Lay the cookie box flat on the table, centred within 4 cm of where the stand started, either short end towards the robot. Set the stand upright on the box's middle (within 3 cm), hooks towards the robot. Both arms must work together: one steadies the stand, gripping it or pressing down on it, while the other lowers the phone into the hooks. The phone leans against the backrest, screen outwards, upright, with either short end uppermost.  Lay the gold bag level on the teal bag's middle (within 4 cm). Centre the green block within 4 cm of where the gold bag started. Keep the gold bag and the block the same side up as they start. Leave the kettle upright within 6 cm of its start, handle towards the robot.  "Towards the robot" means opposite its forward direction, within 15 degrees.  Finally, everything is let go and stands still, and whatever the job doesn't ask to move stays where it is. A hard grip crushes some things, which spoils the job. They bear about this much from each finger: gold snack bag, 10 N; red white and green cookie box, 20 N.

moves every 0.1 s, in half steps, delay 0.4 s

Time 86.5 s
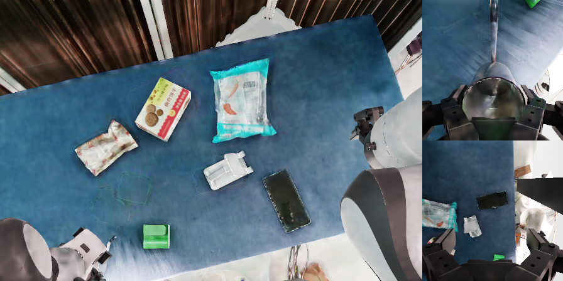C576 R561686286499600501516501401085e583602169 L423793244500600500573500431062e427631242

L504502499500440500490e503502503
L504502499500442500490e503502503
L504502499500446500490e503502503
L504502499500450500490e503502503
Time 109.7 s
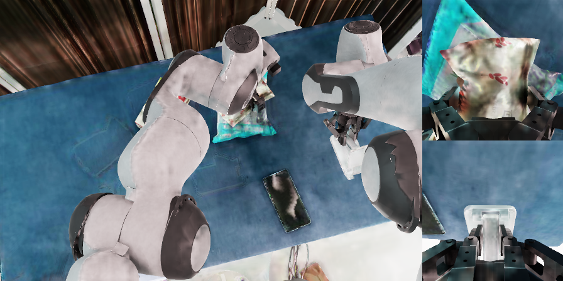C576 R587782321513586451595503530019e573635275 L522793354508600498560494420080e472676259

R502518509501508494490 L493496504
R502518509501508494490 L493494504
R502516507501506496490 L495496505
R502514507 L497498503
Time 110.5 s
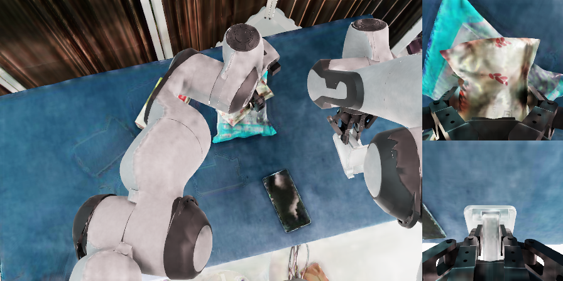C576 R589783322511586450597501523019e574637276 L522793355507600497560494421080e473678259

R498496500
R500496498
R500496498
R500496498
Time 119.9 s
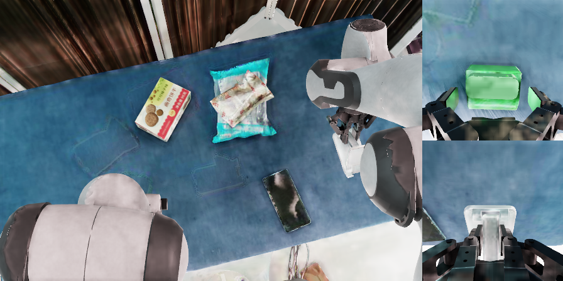C576 R588784322511586451597500523019e573638277 L462805263500600500600500503085e464641253

L498512501500506500500
L500510502500506500500
L500510502500506500500
L500508502
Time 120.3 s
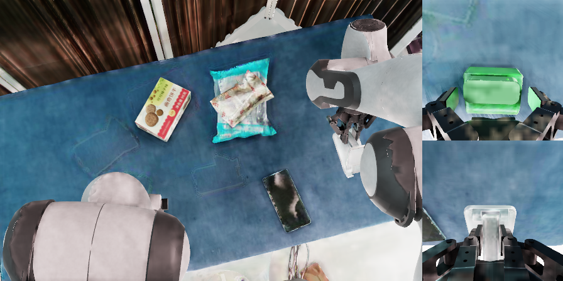C576 R588784322511586451597500523019e573638277 L462807263500600500600500502085e465643254

L498508501
L498504500
hold
hold
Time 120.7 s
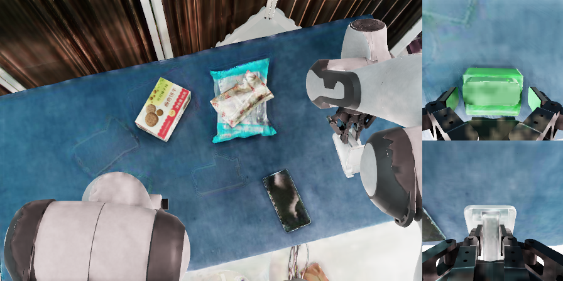C576 R588784322511586451597500523019e573638277 L462808263500600500600500501085e465644254

hold
hold
L500498500500500500460
L500498500500500500460
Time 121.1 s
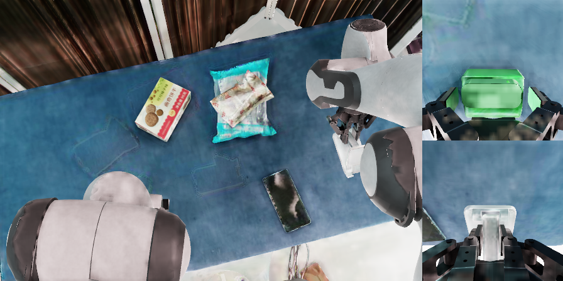C576 R588784322511586451597500523019e573638277 L462809263500600500600500500085e465645255

L500498500500500500460
L500498500500500500460
L499492498498500500460
L499492498498500500460
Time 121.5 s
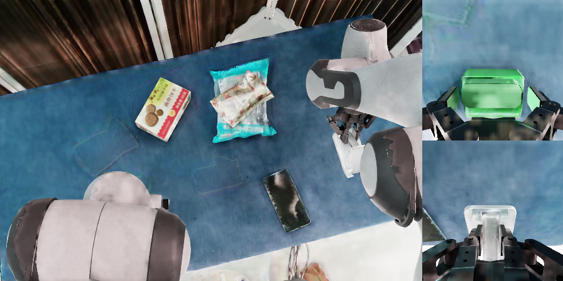C576 R588784322511586451597500523019e573638277 L462809263500600500600500500083e465645255

L499492498498500500460
L499492498
L499492498
L499492498
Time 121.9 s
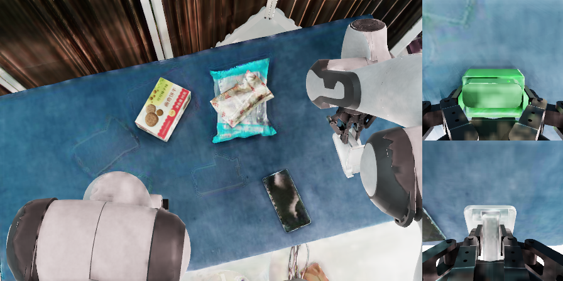C576 R588784322511586451597500523019e573638277 L462809263500600500600500500064e465645255

L500492498
L500492498
L502492499
L502480499
L502468499
L499456506
L492446515
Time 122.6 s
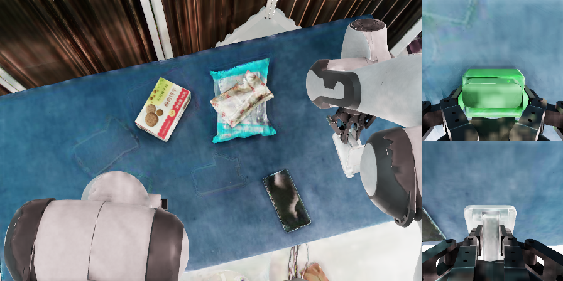C576 R588784322511586451597500523019e573638277 L462808263500600500600500500064e464645254

L483442527
L477440538
L481456528
L490474514
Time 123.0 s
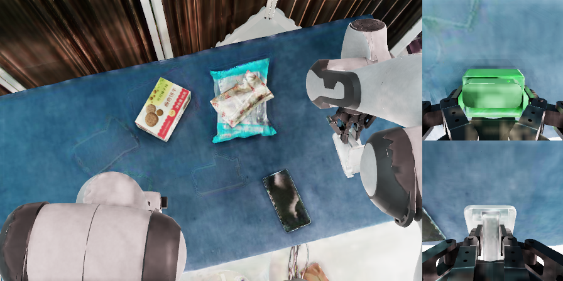C576 R588784322511586451597500523019e573638277 L462805264500600499600500499064e463641253

L502490500
L511502490
L513508489
L512508493
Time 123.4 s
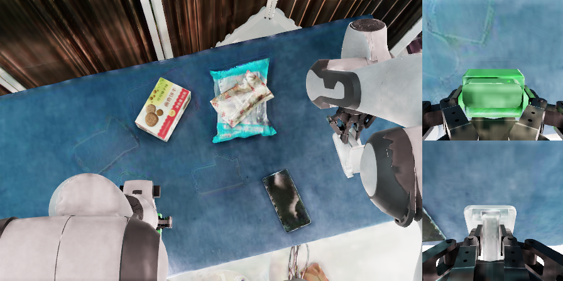C576 R588784322511586451597500523019e573638277 L458798270499600499600501499064e459633249

L507506498
L504506501
L501506502
L500506502
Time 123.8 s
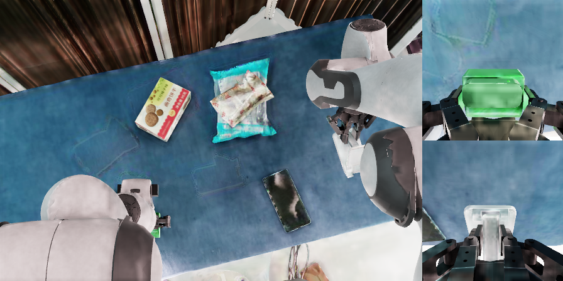C576 R588784322511586451597500523019e573638277 L457796270500600499600500499064e458631248

L501506502
L501506502
L501506502
L501504504
L501504504
L501502504
L499502504
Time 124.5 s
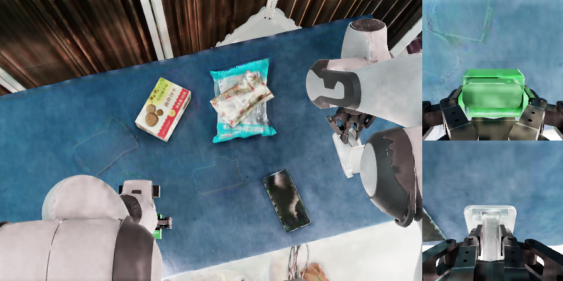C576 R588784322511586451597500523019e573638277 L458796269500600499600500499064e458631248

L499500504
hold
hold
hold
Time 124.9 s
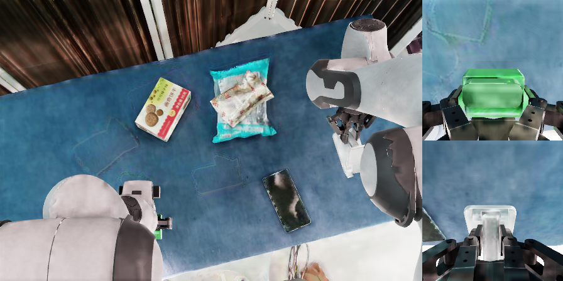C576 R588784322511586451597500523019e573638277 L458796269500600499600500499064e458632248

hold
hold
L484500525
L467500550
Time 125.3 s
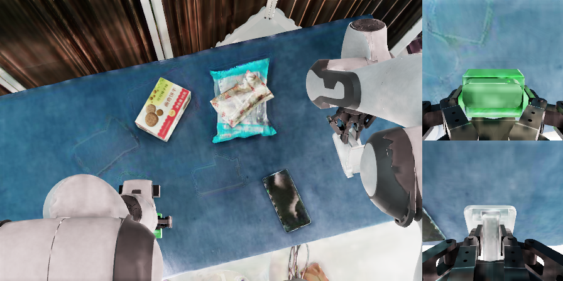C576 R588784322511586451597500523019e573638277 L458796270500600499600500500064e458632248

L454500571
L445500583
L442500587
L445502583
L447504582499506496490
L450504580499506496490
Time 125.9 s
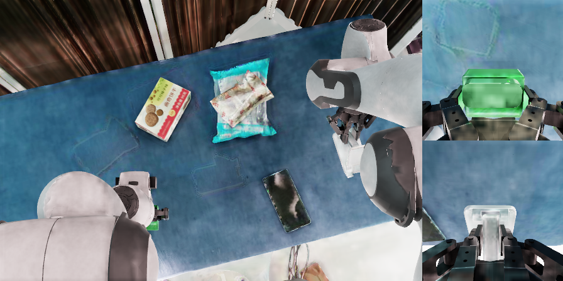C576 R588784322511586451597500523019e573638277 L455796276499600500600501501064e455632249

L452506581497506495490
L451504583497506497490
L451504585499506498490
L453502585499506498490
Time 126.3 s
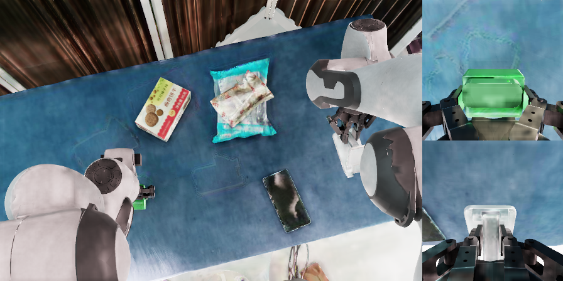C576 R588784322511586451597500523019e573638277 L446796289499600501600501502064e447633249

L453504583499506498490
L451504585497506497490
L451504585497506495490
L451512583499506496490
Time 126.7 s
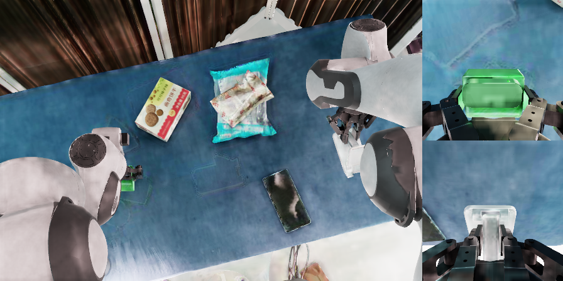C576 R588784322511586451597500523019e573638277 L439796302499600500600501502064e441636250

L457520576499506496490
L464526565499504496490
L477522546497504495490
L489528530498504493490
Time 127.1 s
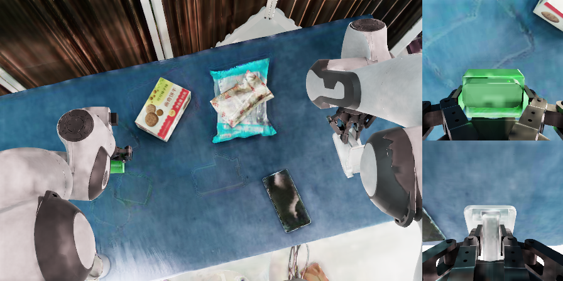C576 R588784322511586451597500523019e573638277 L431796314498600500600502502064e436640251

L496528516498504493490
L500528508499504494490
L499524504499504494490
L499518506499504494490
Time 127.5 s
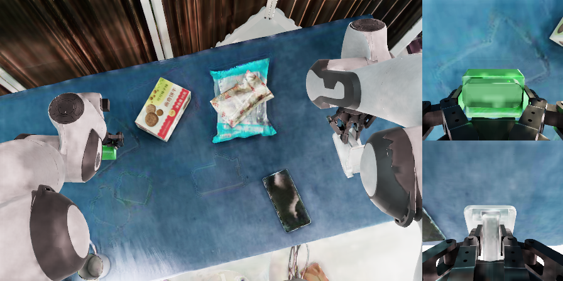C576 R588784322511586451597500523019e573638277 L426799322498600500600502502064e433646253

L498510508501504496490
L498508510501504496490
L498510510501504496490
L498512510501504496490
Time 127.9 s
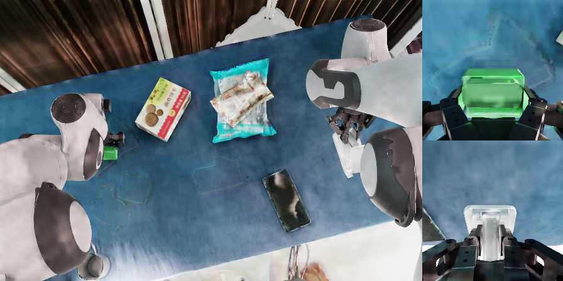C576 R588784322511586451597500523019e573638277 L426804323498600499600502502064e433651254

L498508510501504496490
L498504508501504496490
L498498508501504496490
L498494508503506497490
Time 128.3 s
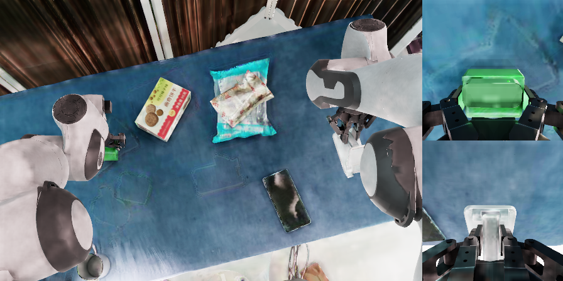C576 R588784322511586451597500523019e573638277 L426807323499600499600501502064e432654255

L498492508503506497490
L498492508501504496490
L497492505
L499494504
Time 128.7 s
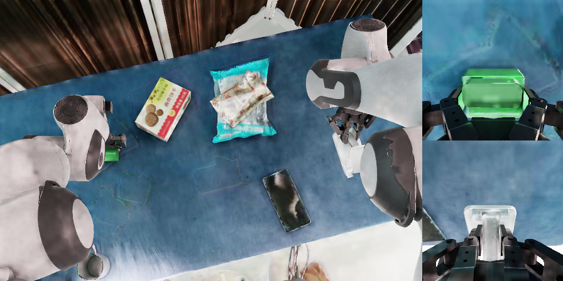C576 R588784322511586451597500523019e573638277 L426808323499600498600501502064e432655255

L500496500
L503498497
L503498497
L503498497
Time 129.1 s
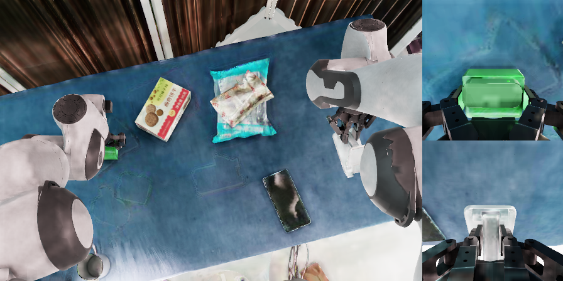C576 R588784322511586451597500523019e573638277 L426808324499600499600501500064e432655255

hold
hold
hold
hold
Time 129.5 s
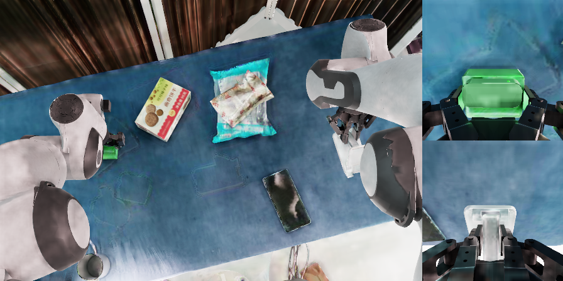C576 R588784322511586451597500523019e573638277 L425808324500600499600500500064e431655255

L498498500500500500521
L498498500500500500521
L498498500500500500521
L498498500500502500514
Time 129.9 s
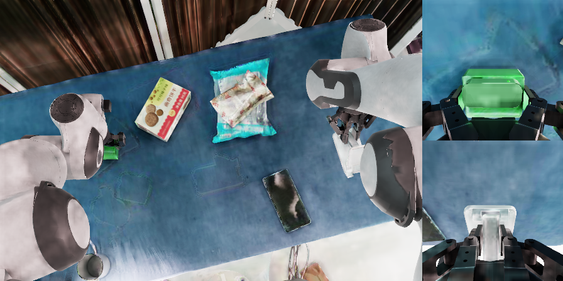C576 R588784322511586451597500523019e573638277 L426808324501600499600499500064e431655255

hold
hold
hold
hold
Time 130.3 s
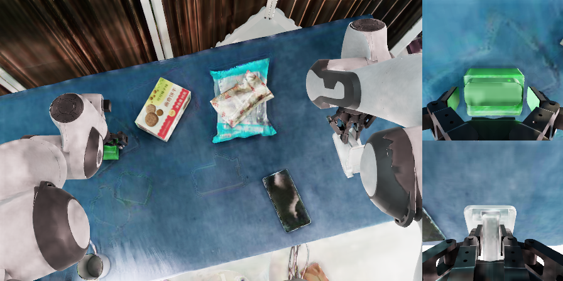C576 R588784322511586451597500523019e573638277 L426808324501600499600499500084e431655255

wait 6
L500472498
L500446498
L502422499
L505406497
L523418516500488500500
L540434532502476499500
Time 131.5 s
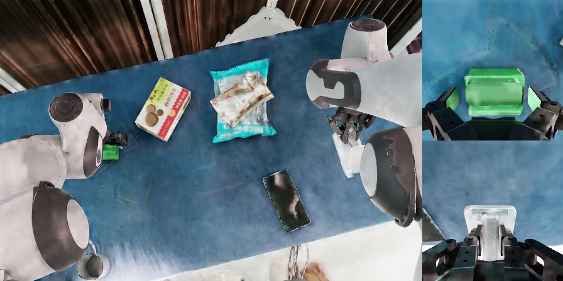C576 R588784322511586451597500523019e573638277 L425807325501600499600499499085e431654255

L549458543502470499500
L559478553502464499500
L563490565502462499500
L555498569504464501500
